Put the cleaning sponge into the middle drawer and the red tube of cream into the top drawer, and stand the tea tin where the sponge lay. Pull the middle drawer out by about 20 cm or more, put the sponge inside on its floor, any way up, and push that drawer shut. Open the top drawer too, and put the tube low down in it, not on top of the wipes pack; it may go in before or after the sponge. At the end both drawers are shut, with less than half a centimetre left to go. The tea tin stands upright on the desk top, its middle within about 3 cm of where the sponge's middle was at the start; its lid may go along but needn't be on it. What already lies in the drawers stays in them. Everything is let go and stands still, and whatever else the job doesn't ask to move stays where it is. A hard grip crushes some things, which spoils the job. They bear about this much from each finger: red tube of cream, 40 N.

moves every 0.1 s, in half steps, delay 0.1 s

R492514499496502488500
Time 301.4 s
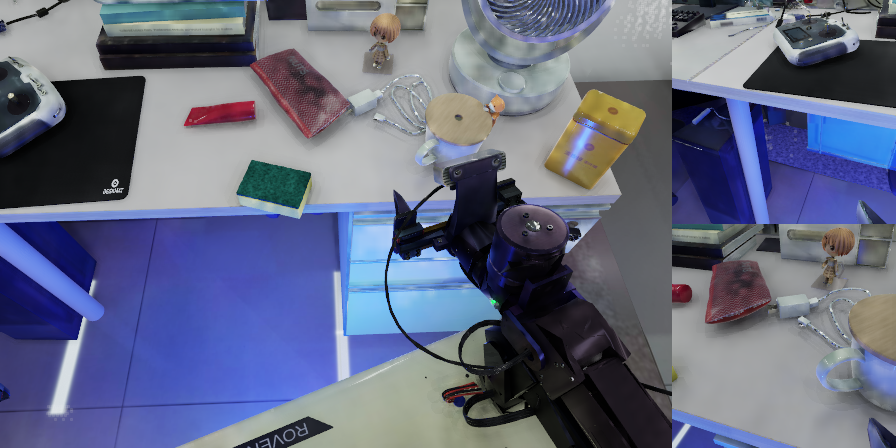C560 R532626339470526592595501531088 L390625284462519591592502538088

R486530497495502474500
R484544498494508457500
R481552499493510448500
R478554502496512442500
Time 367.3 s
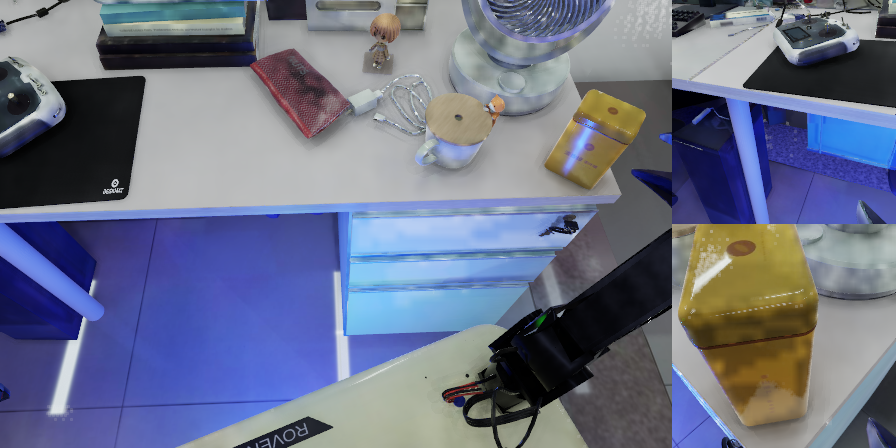C560 R612630355439547564572497570087 L390625284462519591592502538088

hold
hold
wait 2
R485506509503500497500
R469514518507502494500
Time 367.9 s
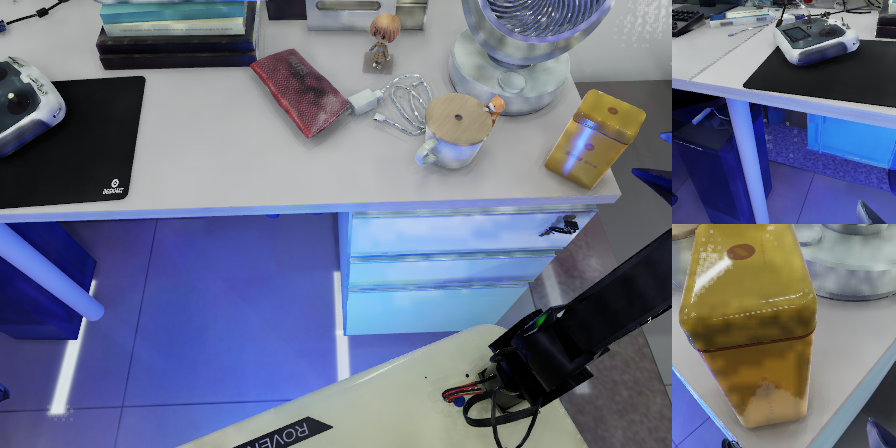C560 R611630355440547565572497569087 L390625284462519591592502538088

R465518527507502492500
R470520531507502494500
R476522533
R477524534
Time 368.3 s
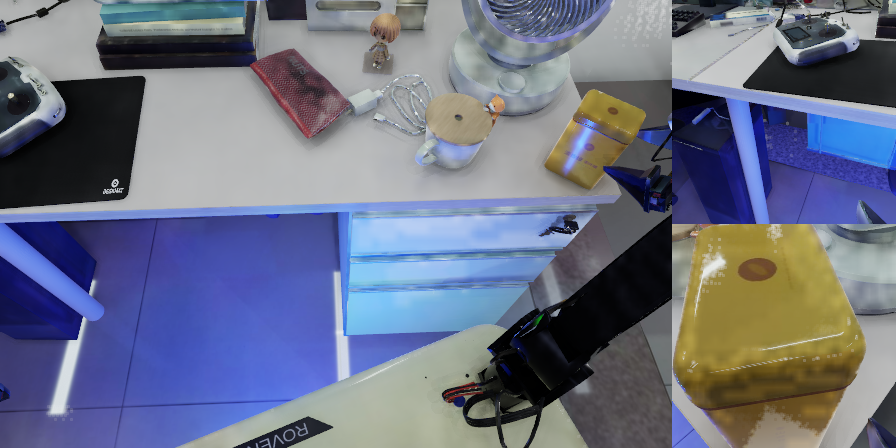C560 R604633359442546567573493568087 L390625284462519591592502538088

R480522533
R483518530
R493510517
R501502507
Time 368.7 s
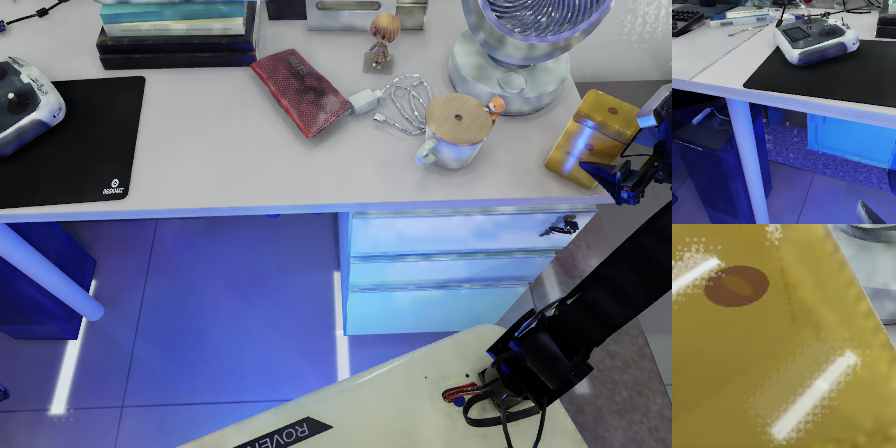C560 R600637365442547566572493569087 L390625284462519591592502538088

R503500503503502499460
R503500503503502499460
R504500502501500498460
R504500502501500498460
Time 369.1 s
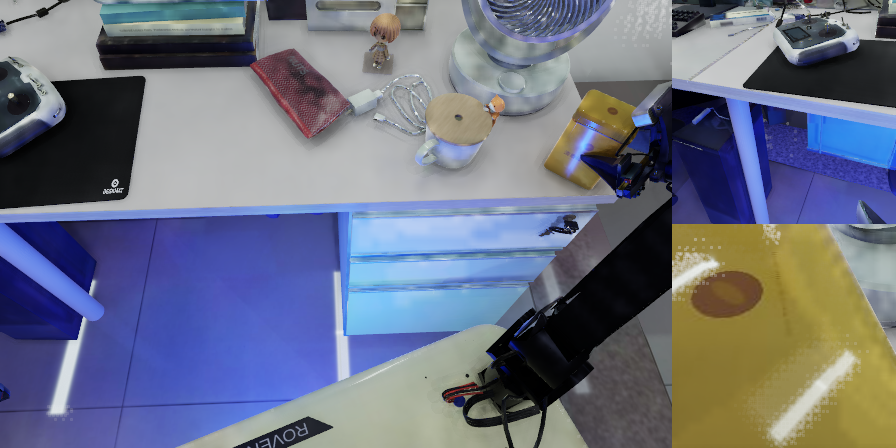C560 R599637365442547567573493568059 L390625284462519591592502538088

R504500502500500500460
R502500501502500501460
hold
hold
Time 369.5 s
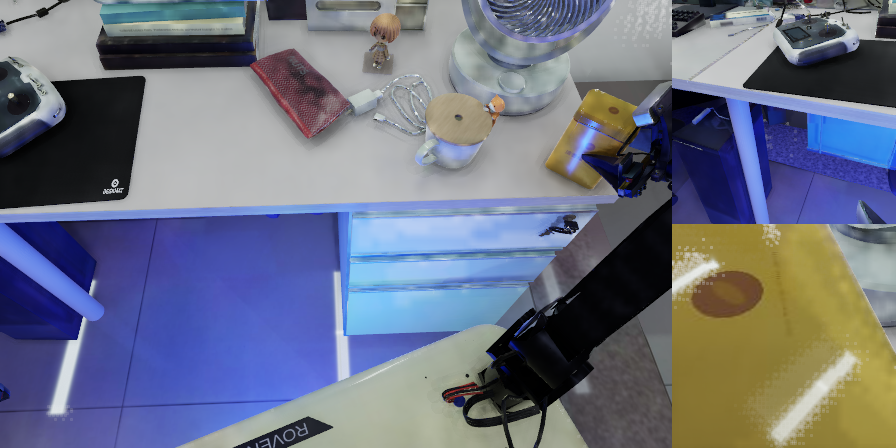C560 R600637365442547567573492568059 L390625284462519591592502538088

hold
hold
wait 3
R497466501
R496434500
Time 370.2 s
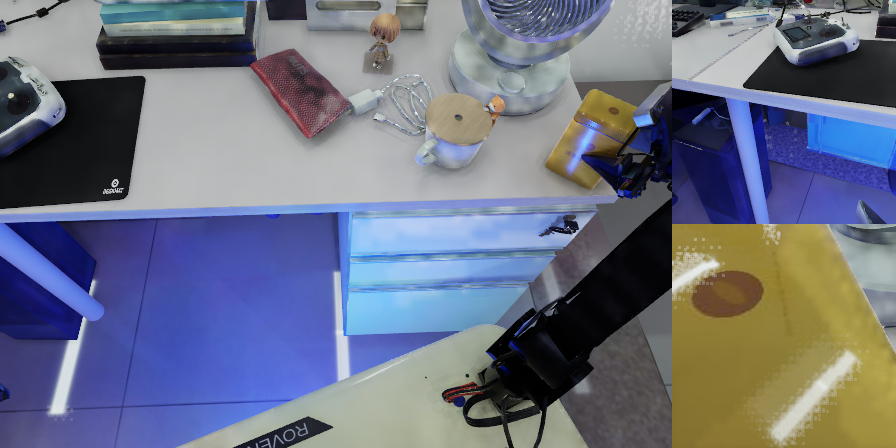C560 R600637365442546567573493568059 L390625284462519591592502538088

R491406501
R489398500
R473402498500498500490
R458406496
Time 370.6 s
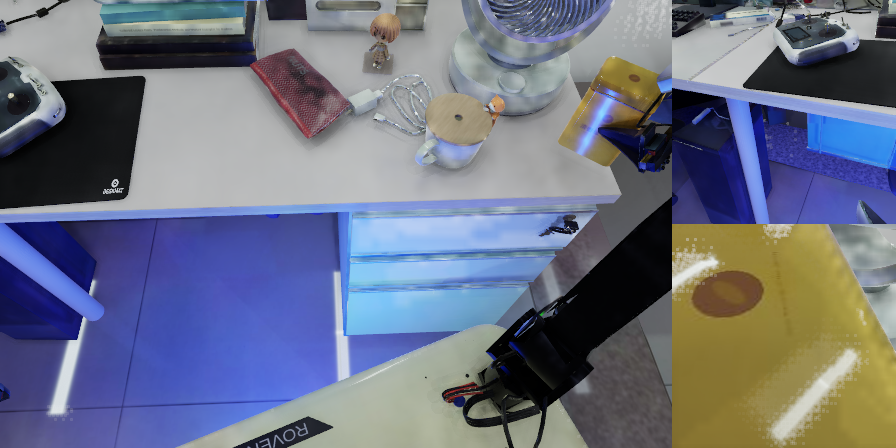C560 R599621365442546567573492568059 L390625284462519591592502538088

R421430493499492502490
R391454492499486502490
R374478492499484502490
R373488494500486500490
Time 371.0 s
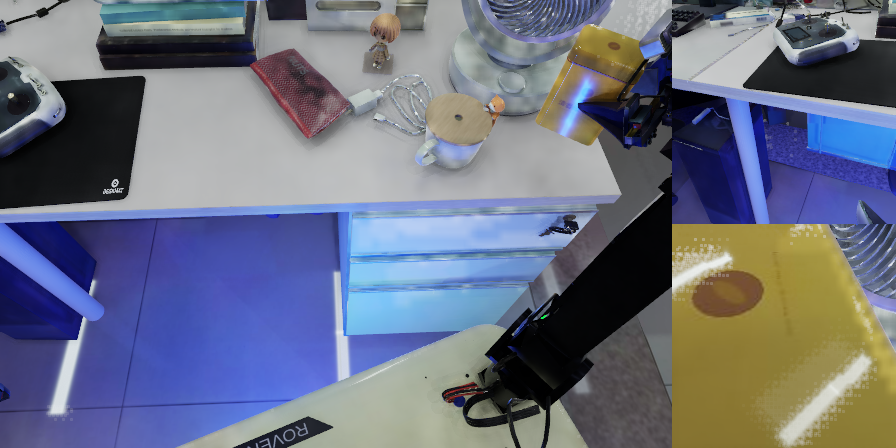C560 R582610364438547562568492573059 L390625284462519591592502538088

R374492496502486501490
R376494497502486501490
R378494498502484501490
R377496500501484498490
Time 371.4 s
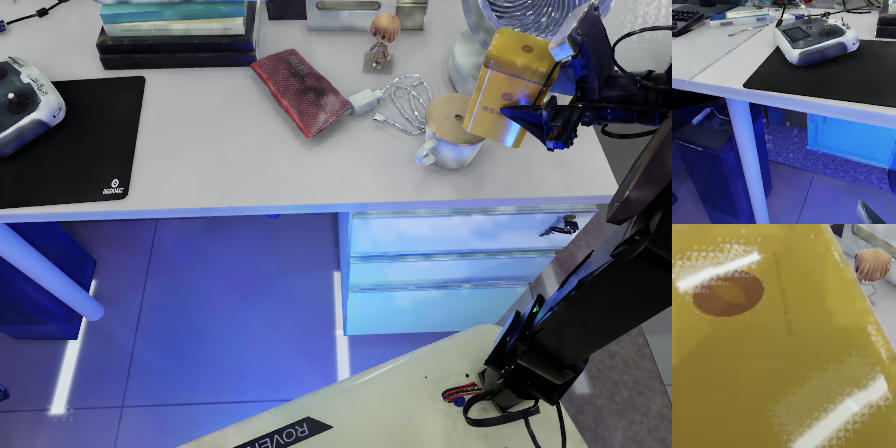C560 R552609362429546553557493582059 L390625284462519591592502538088

R377498500502484496490
R379498500502486496490
R380498503503486499490
R380498507503484497490
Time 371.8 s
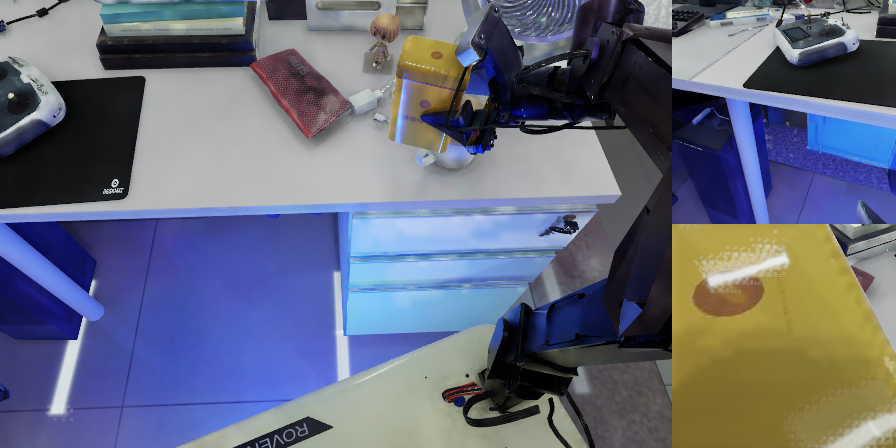C560 R529609360423547543545494589059 L390625284462519591592502538088

R378496508503484497490
R378496508505484498490
R378498508505486498490
R377498510507486499490
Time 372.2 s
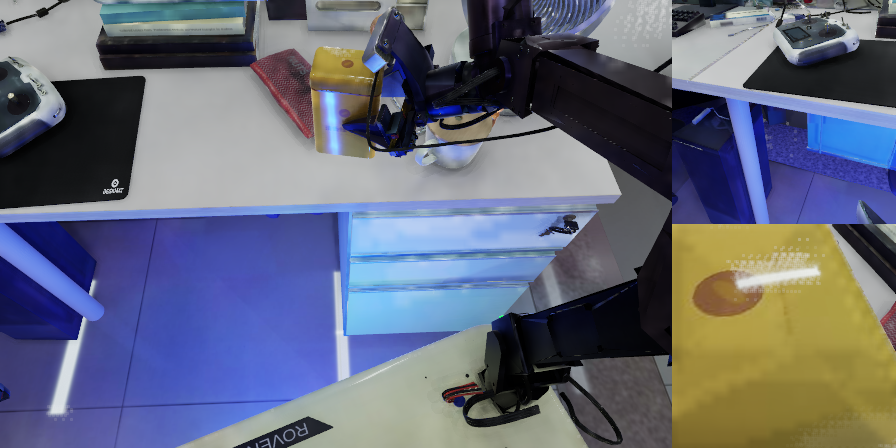C560 R504611358417548529531496595059 L390625284462519591592502538088

R391508514510488502490
R405522515510492502490
R436542519511498500490
R458552519510500502490
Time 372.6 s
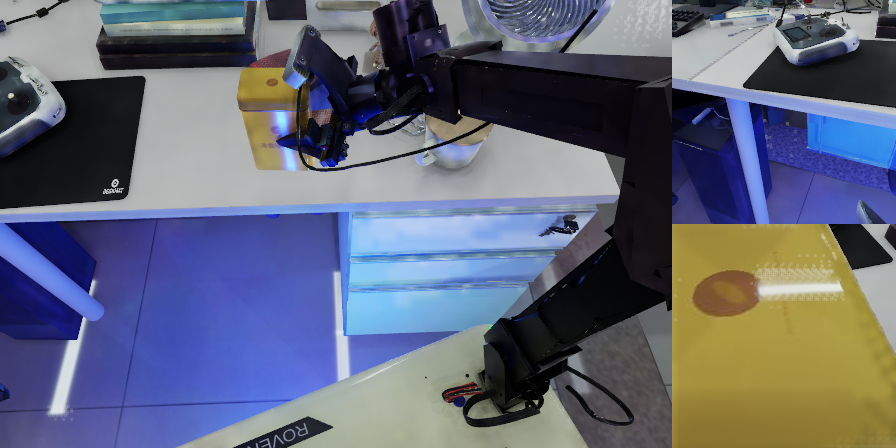C560 R484617356415549519519496598059 L390625284462519591592502538088

R479562520510504502490
R486564518512504503490
R490554520512504503490
R492544520514504503490
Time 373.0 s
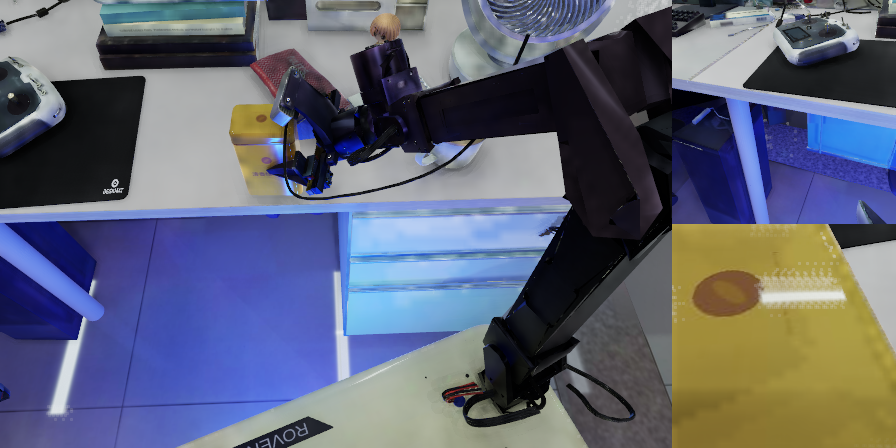C560 R480632356415550517518497598059 L390625284462519591592502538088

R492522519514504503490
R495508517512506503490
R495504517510506502490
R498506516508506501490
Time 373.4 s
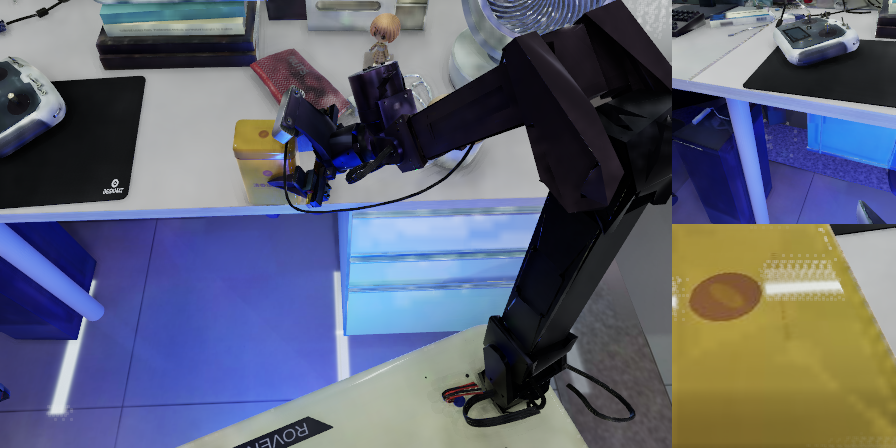C560 R479637357414548518518495598059 L390625284462519591592502538088

R499506513506506500490
R502506512505506498490
R502504512503506497490
R502504512503506497490
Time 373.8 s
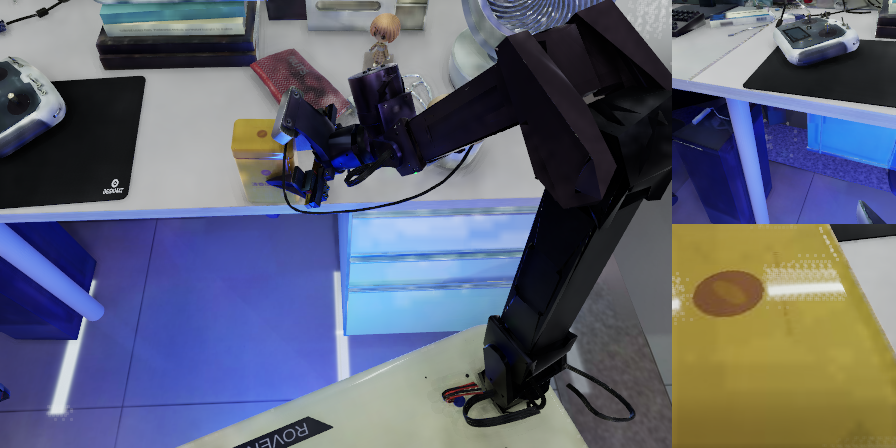C560 R479638358413546519518493598059 L390625284462519591592502538088

R503506510503506497490
R503506510503506497490
R503504510502506496490
R503504510502506496490
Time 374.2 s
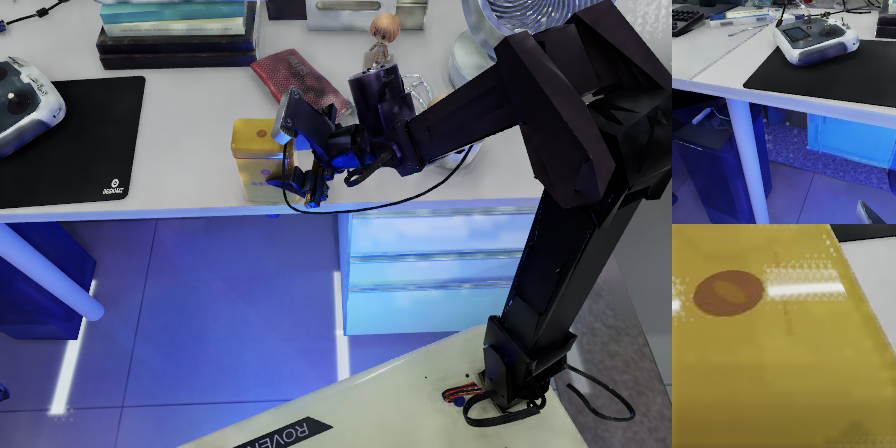C560 R479638358413546519518493598059 L390625284462519591592502538088

R503504508
R504504506
R504504506
R502504505
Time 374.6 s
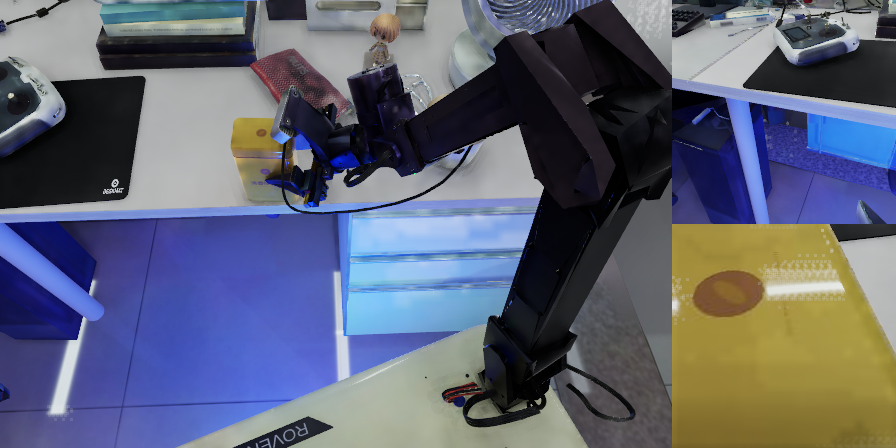C560 R479638358414546520519493598059 L390625284462519591592502538088

R503504503
R503504503
R503504503501502498529
R503504503501502498529
R501500498500498500524
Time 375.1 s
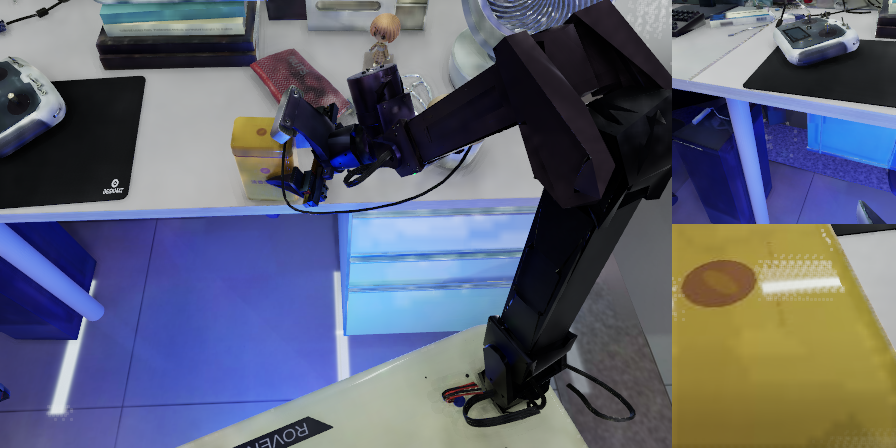C560 R480639360416549524522491597073 L390625284462519591592502538088

R491486490499490508506
R489484489499492508500
R492488493500494506500
R494492498
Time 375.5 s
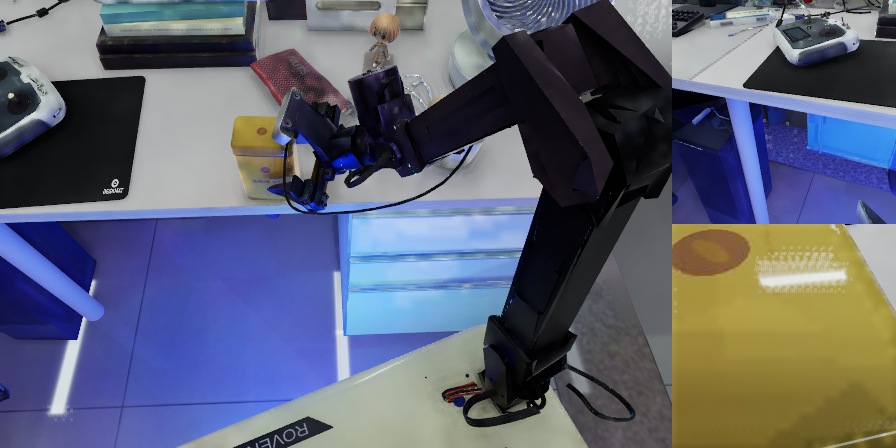C560 R480639359416549522521492597087 L390625284462519591592502538088

R510486496
R526480494
R536478491
R539484488
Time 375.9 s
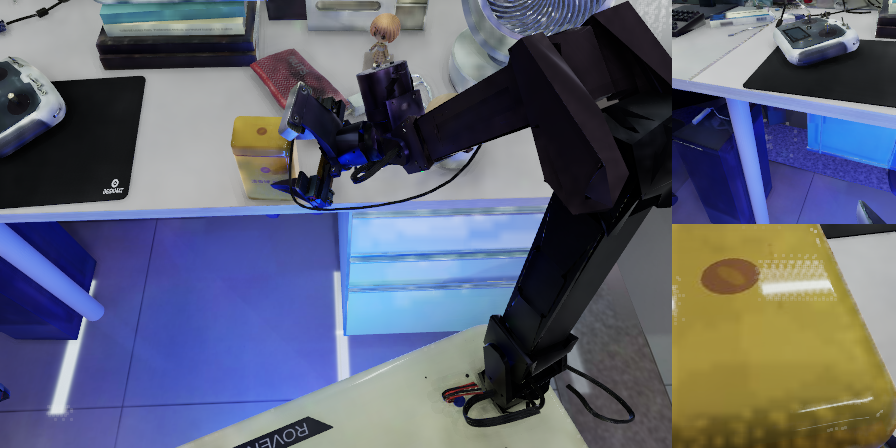C560 R483635359414547522521491597087 L390625284462519591592502538088

R540484486
R540482486
R547472485
R557464482
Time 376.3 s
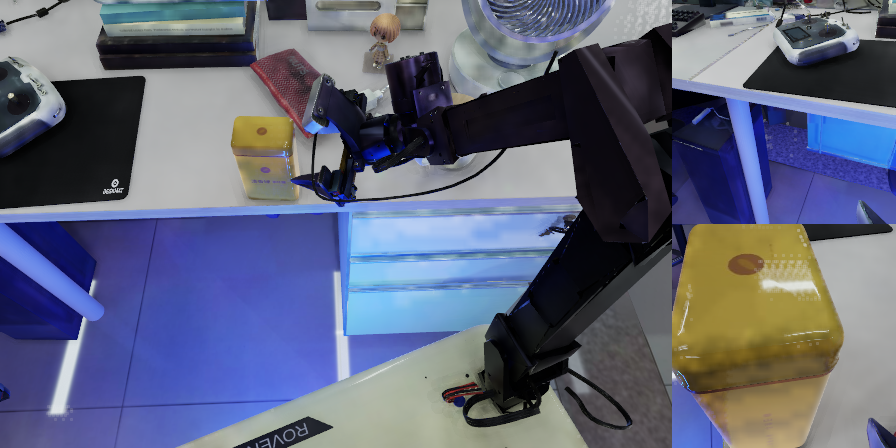C560 R492630357415547523521491597087 L390625284462519591592502538088

R556464480
R551468482
R529482486
R510496491
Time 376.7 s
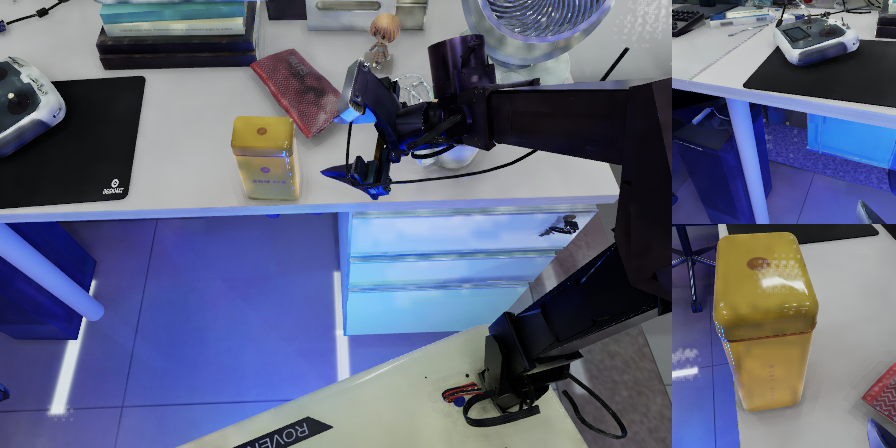C560 R500624355415547523521491597087 L390625284462519591592502538088

R500502494
R500500496
hold
hold
